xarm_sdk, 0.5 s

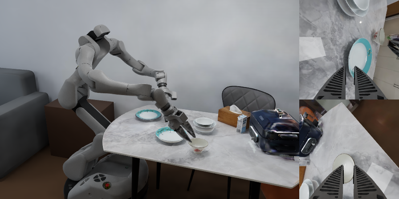R 726 -276 112, 55 27 -79, -38 -76 -52, 29. L 495 5 73, 33 -62 -71, 32 -64 70, 25. Camera 992 -1659 851, -33 88 -34, 94 35 0
right.set_servo_cartesian([725.7, -275.5, 112.1, -146.6, -18.5, -38.6])
right.set_gripper_position(203)
left.set_servo_cartesian([494.6, 4.7, 73.5, 135.5, -0.9, 27.2])
left.set_gripper_position(178)

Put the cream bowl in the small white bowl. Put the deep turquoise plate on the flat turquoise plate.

right.set_servo_cartesian([724.7, -287.9, 109.5, -147.1, -18.7, -38.2])
right.set_gripper_position(213)
left.set_servo_cartesian([506.8, -3.5, 74.9, 135.8, 0.1, 27.2])
left.set_gripper_position(187)
